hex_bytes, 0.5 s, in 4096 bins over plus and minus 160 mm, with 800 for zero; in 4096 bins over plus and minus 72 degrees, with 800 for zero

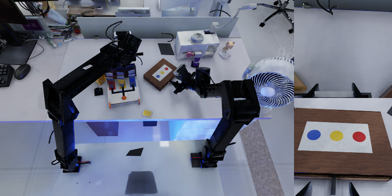R 158 779 538, -61 53 58, 69 -1 73, 40. L -107 628 583, -16 67 73, 99 7 15, 35. Camera 832, 1 88 48, 100 -1 0

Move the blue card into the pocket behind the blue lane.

8008008008008008008787AF92D84C83372886DB9D
